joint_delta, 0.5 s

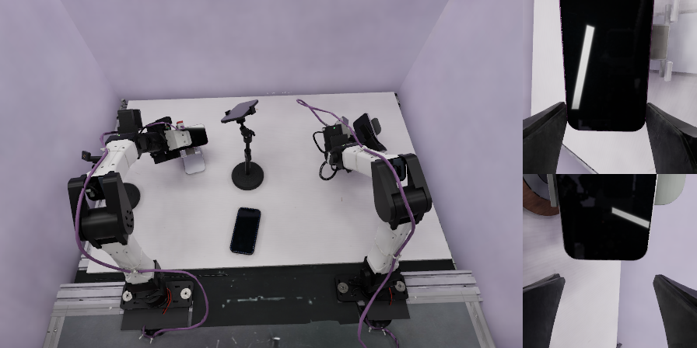R joints 13 107 62 -10 56 -25, 402 -367 92, 50 -73 -47, 2 -53 85, 86. L joints 7 101 71 -22 33 82, 460 299 122, 59 -47 -66, -80 -22 -56, 71. Camera -185 7 963, 52 -1 -85, -3 -100 -1

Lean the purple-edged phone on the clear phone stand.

R488551566500492482501 L499491440565503499459
